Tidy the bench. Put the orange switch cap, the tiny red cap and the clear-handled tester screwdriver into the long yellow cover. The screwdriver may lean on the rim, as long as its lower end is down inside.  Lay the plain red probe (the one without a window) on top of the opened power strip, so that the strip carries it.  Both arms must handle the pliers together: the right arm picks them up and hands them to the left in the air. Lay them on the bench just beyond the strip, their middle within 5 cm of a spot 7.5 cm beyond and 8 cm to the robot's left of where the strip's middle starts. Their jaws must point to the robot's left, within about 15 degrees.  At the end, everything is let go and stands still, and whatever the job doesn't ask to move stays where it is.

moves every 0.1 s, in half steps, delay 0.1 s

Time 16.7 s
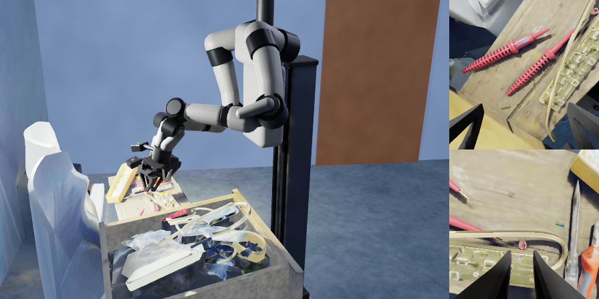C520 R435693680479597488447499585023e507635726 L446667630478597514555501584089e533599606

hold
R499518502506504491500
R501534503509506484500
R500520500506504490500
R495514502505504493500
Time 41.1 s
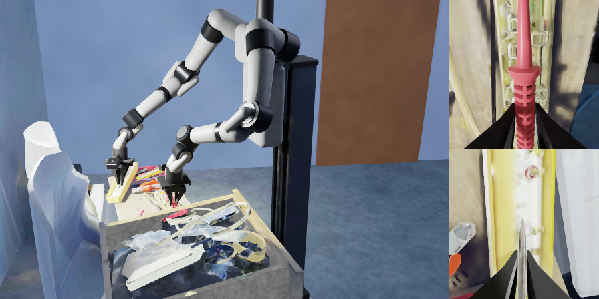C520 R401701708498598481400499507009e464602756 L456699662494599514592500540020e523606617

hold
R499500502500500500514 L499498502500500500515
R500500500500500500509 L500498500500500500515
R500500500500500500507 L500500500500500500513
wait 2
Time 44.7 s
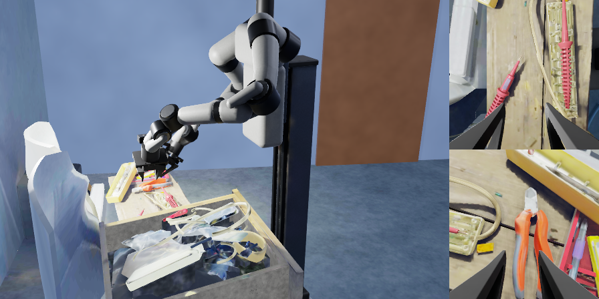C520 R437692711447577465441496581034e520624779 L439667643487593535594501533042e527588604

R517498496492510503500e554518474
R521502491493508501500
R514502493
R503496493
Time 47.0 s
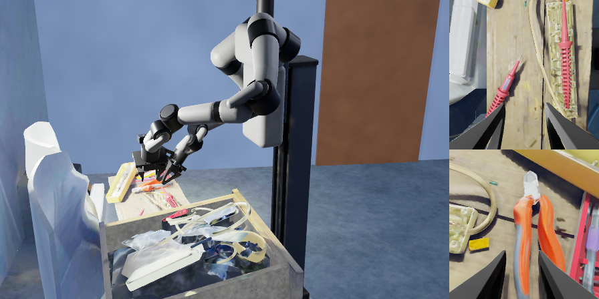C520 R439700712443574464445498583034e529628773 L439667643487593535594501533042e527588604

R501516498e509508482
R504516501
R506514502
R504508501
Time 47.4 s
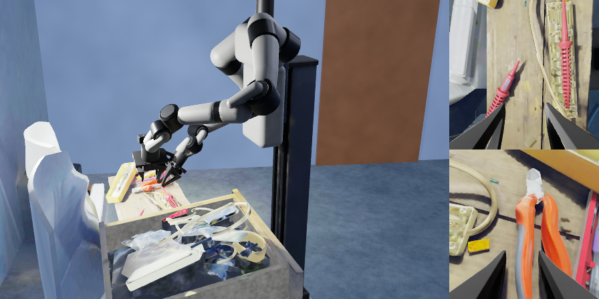C520 R439702711443574464444498583034e529629771 L439667643487593535594501533042e527588604

R503506503
R503506503
R504506501
R503506503
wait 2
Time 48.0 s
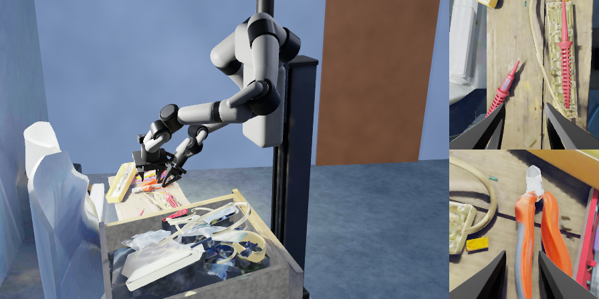C520 R439703712443574464444498583034e529629771 L439667643487593535594501533042e527588604

hold
R500500500500500500466
R500500500500500500466
R501500498500500500478
R501500498500500500479
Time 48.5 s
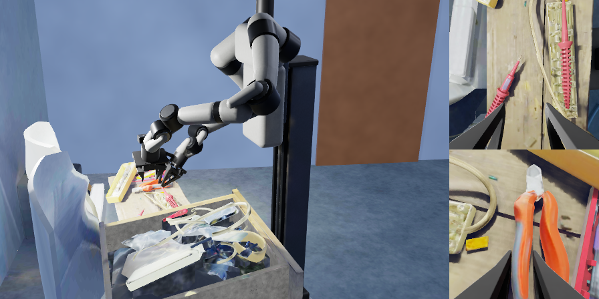C520 R439703712443574464444498583022e530629771 L439667643487593535594501533042e527588604

R500500500500500500479
R499482502
R500464500
R501440498
R494424498
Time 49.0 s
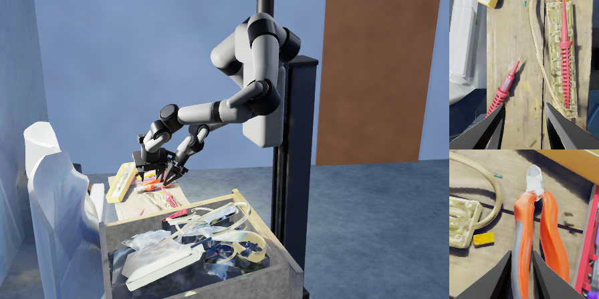C520 R441700711445575464444499583022e531629772 L439667643487593535594501533042e527588604

R489422500
R496432499
R500462500
R499484497
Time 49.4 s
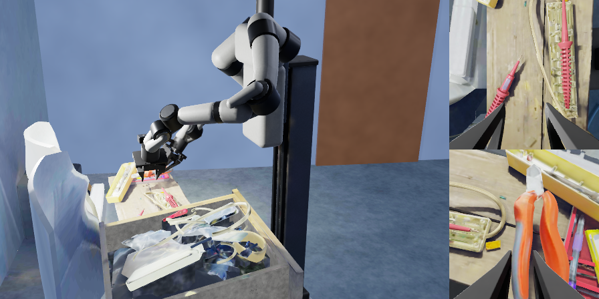C520 R439688711444574464444499583022e532627774 L439667643487593535594501533042e527588604

R498494499
R498494499
R498494499
R498494499
R498494499
R498494499
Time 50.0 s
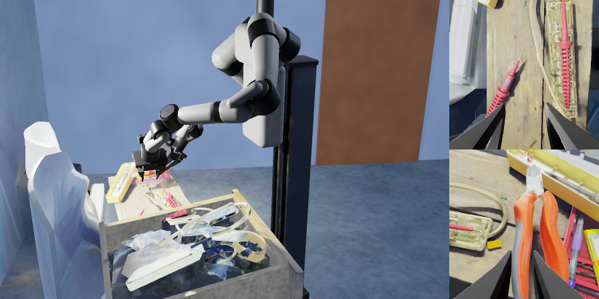C520 R440687711444575464444499583022e532627774 L439667643487593535594501533042e527588604

R498496499
hold
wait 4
R497498490500490500490
R497496480500482500490
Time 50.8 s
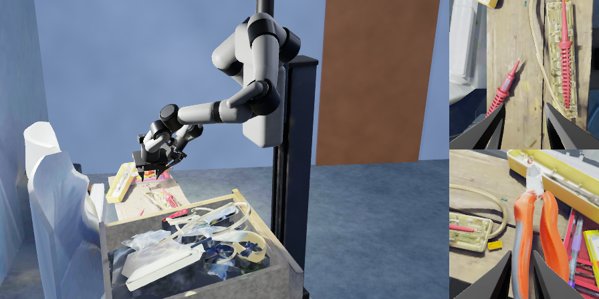C520 R440686711444574463444498583022e531627775 L439667643487593535594501533042e527588604

R494494465500470500490
R492494462500464500490
R495494459500460500490
R491496464502462501490
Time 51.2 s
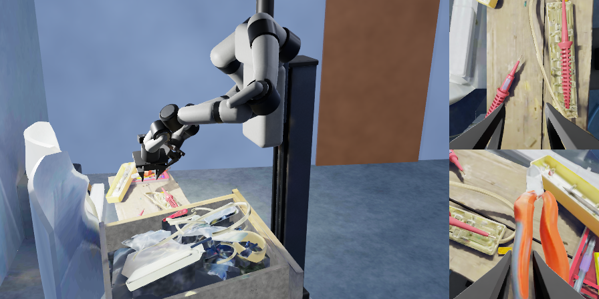C520 R439684705453574452428499570022e523624779 L439667643487593535594501533042e527588604

R492494460502462501490e419470526
R490494461501462503490e418468521
R489492463501460503490
R489492463501462503490
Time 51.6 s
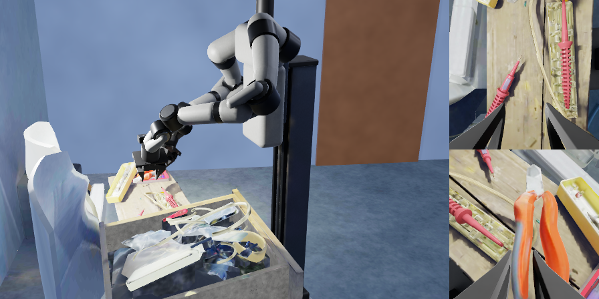C520 R438683697467574441413499549022e509619784 L439667643487593535594501533042e527588604

R489492463501462503490
R489494463502462501490
R489494463502462501490
R487490462501462503490
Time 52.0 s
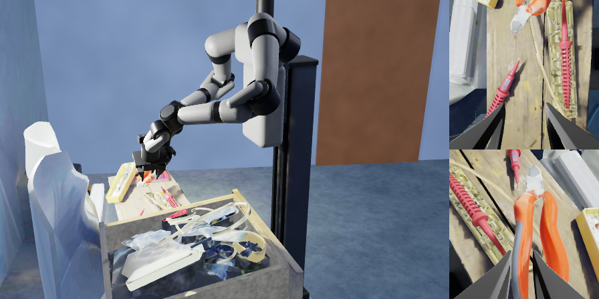C520 R437682689484574435403500524022e497615783 L439667643487593535594501533042e527588604

R488490461501462503490
R489490457499462502490
R489490457499464502490
R490490461499466502490
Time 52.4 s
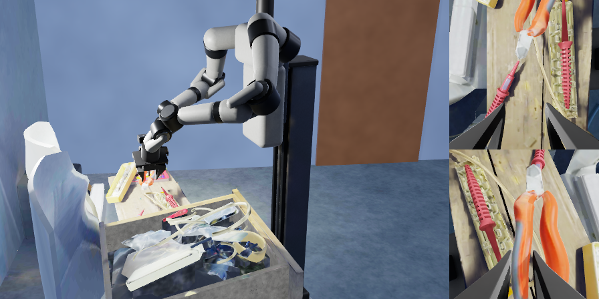C520 R436681682501575434400500497022e488613779 L439667643487593535594501533042e527588604

R492492471499476502490
R494494476499480502490
R500498478500480500490
R502500479500482500490
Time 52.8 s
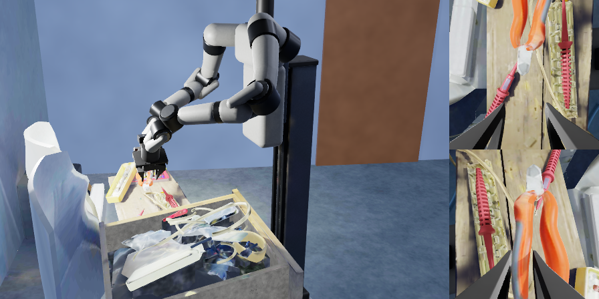C520 R434679677512575434402499481022e482612775 L439667643487593535594501533042e527588604

R499498480500484500490
R502500486500488500490
R502498486500488500490
R502500484500484500490
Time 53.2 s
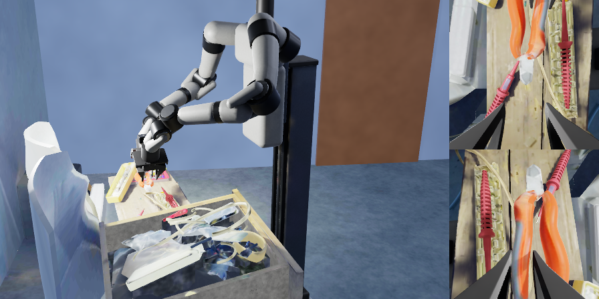C520 R434679674518574435404499473022e480612772 L439667643487593535594501533042e527588604

R502500484500486500490
R500500489502492501490
R502502494
R505504498
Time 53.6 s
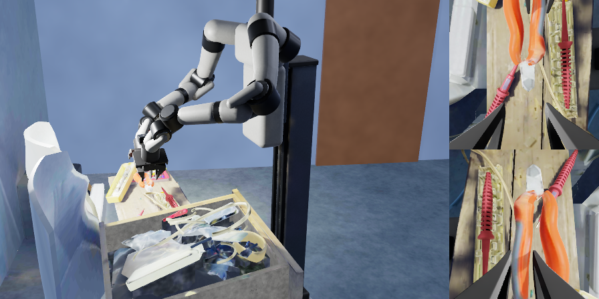C520 R434678672521574437406499467022e478612770 L439667643487593535594501533042e527588604

R504506500
R504506500
R503504499
hold
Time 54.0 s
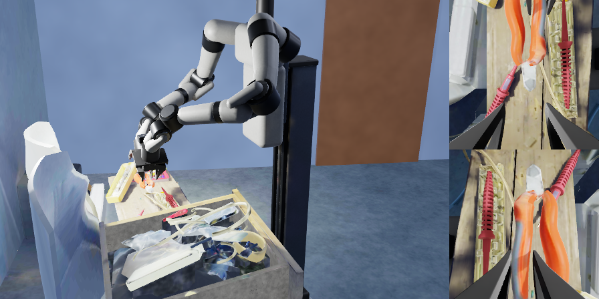C520 R434679672522575437406499466022e478612769 L439667643487593535594501533042e526588604

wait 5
L502518512
L501532524502498501500
L500528522
L498526521
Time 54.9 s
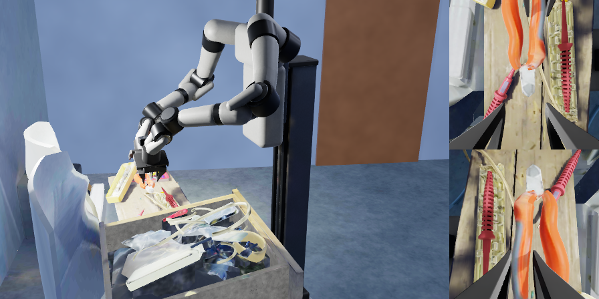C520 R434679672522575437406499466022e478612769 L440670645487592536594500534042e526590605

L493526512
L492524514
L497518514
L496516509
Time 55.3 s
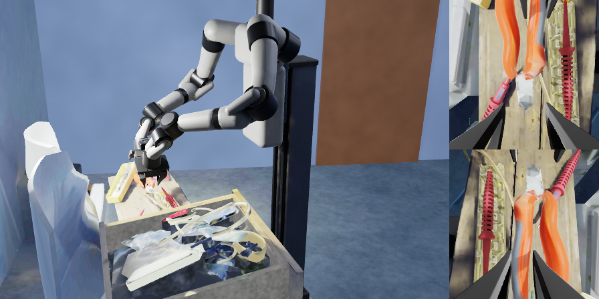C520 R434679672522575437406499466022e478612769 L440675647487592536594499534042e525593607

L493514506
L493516508
L494514510
L494514509
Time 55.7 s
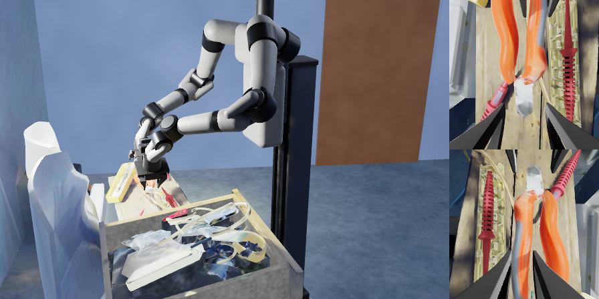C520 R434679672522575437406499466022e478612769 L439677648488593536594499535042e524595608

L494512509
L495508507
L496502505
L495500502
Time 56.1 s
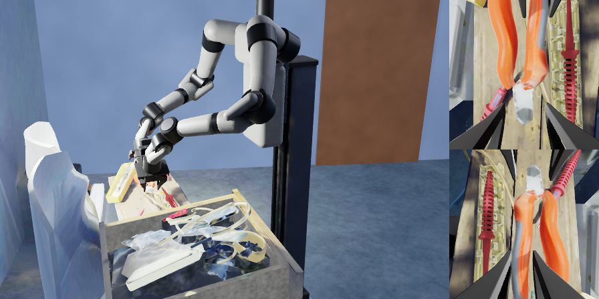C520 R434679672522575437406499466022e478612769 L439679649488593536594499534042e524596609

L495500502
hold
hold
hold
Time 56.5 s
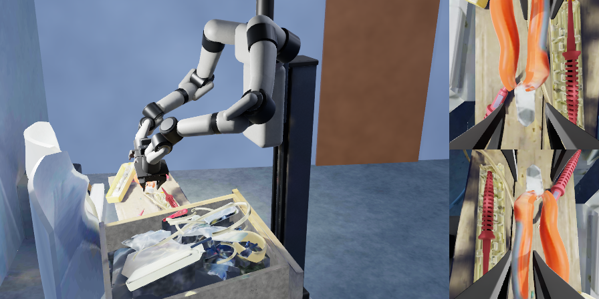C520 R434679672522575437406499466022e478612769 L439679649487592536594500534042e524596609

hold
L500502500501500498460
L500502500501500498460
L502500501500500500472
